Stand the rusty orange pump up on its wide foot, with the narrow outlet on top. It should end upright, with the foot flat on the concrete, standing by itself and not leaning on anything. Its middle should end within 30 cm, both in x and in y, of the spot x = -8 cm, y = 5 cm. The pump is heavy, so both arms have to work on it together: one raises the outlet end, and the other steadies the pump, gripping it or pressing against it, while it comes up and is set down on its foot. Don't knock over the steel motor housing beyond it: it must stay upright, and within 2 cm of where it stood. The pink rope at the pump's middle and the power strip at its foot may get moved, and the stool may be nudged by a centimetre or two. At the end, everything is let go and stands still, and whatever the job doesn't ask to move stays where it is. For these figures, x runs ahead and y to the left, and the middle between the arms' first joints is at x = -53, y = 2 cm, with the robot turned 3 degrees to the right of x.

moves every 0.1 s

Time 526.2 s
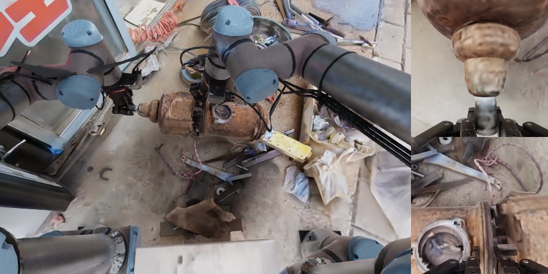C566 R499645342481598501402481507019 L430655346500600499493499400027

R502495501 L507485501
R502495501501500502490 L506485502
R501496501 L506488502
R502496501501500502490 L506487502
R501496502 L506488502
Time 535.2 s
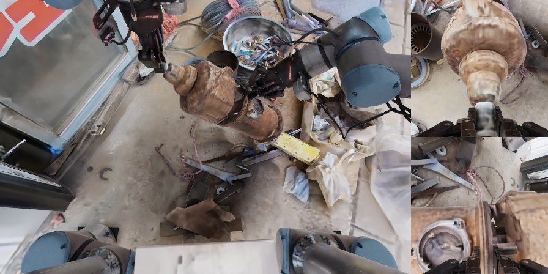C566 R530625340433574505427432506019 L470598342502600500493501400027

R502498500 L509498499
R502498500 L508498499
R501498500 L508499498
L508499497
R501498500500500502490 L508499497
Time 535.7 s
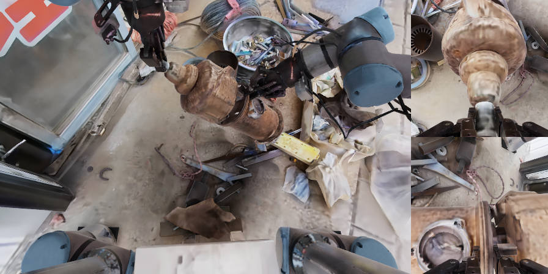C566 R530625340432573505427432506019 L471597342502600500493501400027

L508499498
R501498500 L508499498
R501499500 L508499498
R501499500 L508499498
R501499500 L508499498
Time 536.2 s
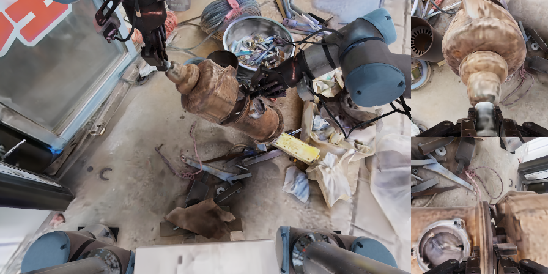C566 R531625340431572505428431506019 L472596342502600501493501400027

L507500498
R501499500 L507500498
L506501498
L506501498
R500500500 L500500500500500500490
hold
L499500500
L498500500
L497500500
R499500501 L497500500
L498500500
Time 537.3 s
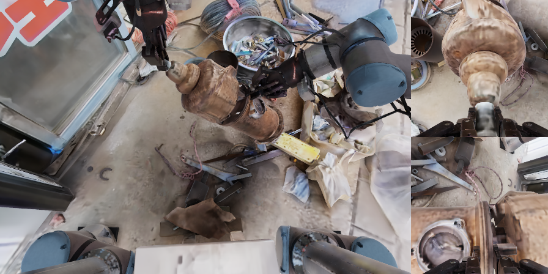C566 R531625340430572505429430506019 L472596342502600500493501400027

R498500502
R498500503
R497500503
R497500503
R498500502
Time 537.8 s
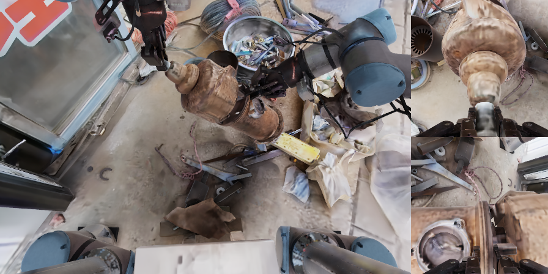C566 R531625340431572505428430506019 L472596342502600500493500400027

R500500501 L500498501
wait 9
R503498500500500501490 L504495501
R506497500500500502490 L509492502
R508496500501500504490 L513488502501500501490
R510495500501500505490 L515485502
R510494500501500506490 L517483502501500502490
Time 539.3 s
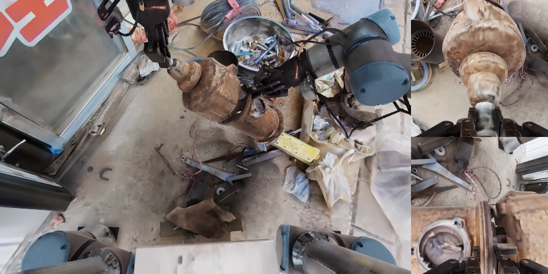C566 R532624340429570505430429506019 L474593343502600501493501400026

R508495500500500505490 L513486502
R506495500500500506490 L513486502500500502490
R506495501500500507490 L514485502
R507494500500500509490 L515483502500500502490
R507493500500500509490 L516481503
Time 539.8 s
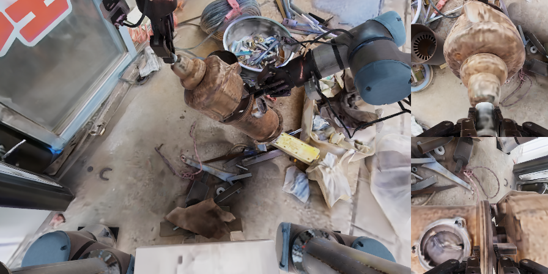C566 R534623341426568505433426505019 L478590343500600500493500400026

R506493501500500509490 L514482503
R504494501500500508490 L513485503501500502490
R505493501500500509490 L513486502
R504494501501500508490 L513485503
R503493501501500508490 L512485502
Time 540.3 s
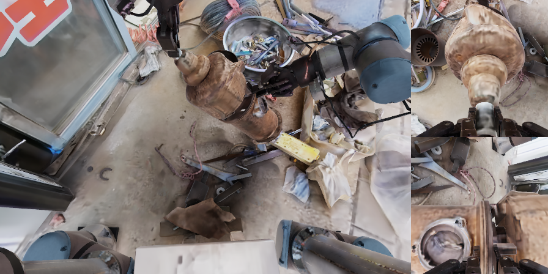C566 R536623341424564505436423505019 L481586344498600500493500400026

R502494501500500508490 L510488502501500501490
R503494501500500508490 L509489502
R502494501500500507490 L509489502
R502494501500500508490 L510488502501500502490
R501494501500501507490 L509488502
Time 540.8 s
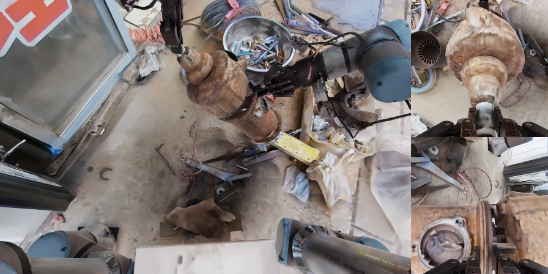C566 R537622341420560505440420505019 L483584344497600501493500400026

R500495502501501505490 L507491502
R499496502501501504490 L506493502
R500498501 L505494501
R502502499499500502488 L505494501
R501502498499500502493 L504494501
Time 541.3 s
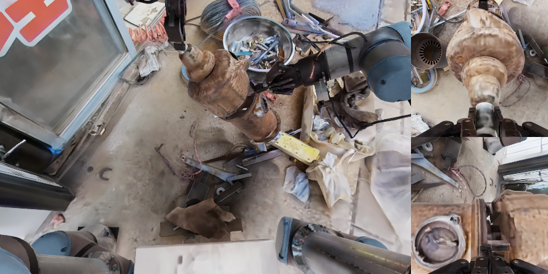C566 R537620342418556507444417504001 L485582344496600501493500400026

R500500500500500500500 L500500500
L500500500
hold
hold
hold
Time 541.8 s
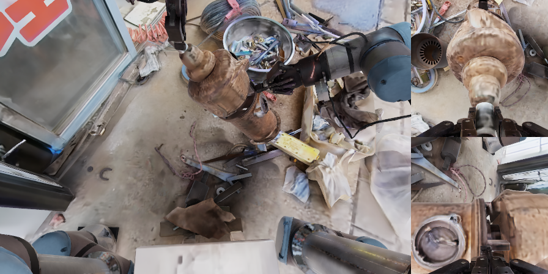C566 R537620342418556507444417504000 L485582344496600501493501400026

hold
hold
hold
hold
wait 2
R502499499500500501514
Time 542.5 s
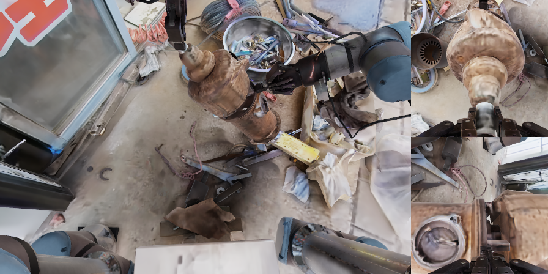C566 R537620342418557507443418504000 L485582344496600501493501400026

R504499499500500501514
R505499499500500501514
R506500499499500500529
R505501499499500499522
R505501498499500498515
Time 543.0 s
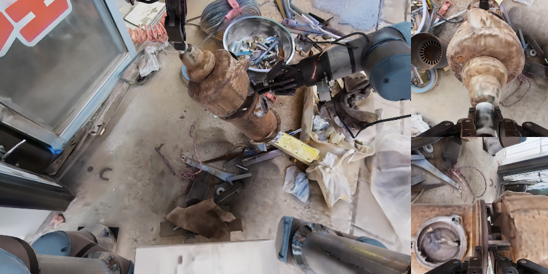C566 R538620341418557506444418504018 L485582344496600501493501400026

R504502498499500498515
R503502498499500498507
R502503498499499498500
R502504498499499498500
R501504498499499498500
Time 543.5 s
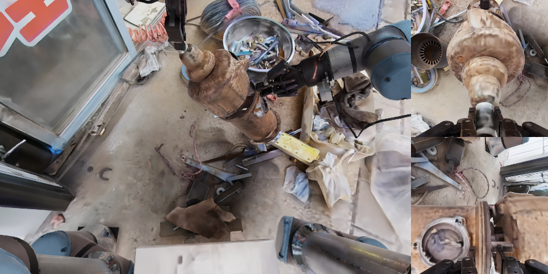C566 R539621341419558505442419505029 L485582344496600501493501400026

R499504499
R498504500
R497504500
R498503500
R497503500
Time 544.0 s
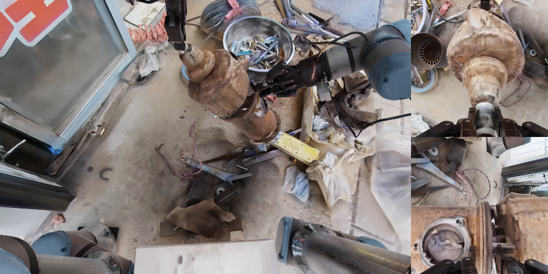C566 R538621341420559505441420504029 L485582344496600501493501400026

R497504500
R498504500
R498503500
R499503500
R499502500
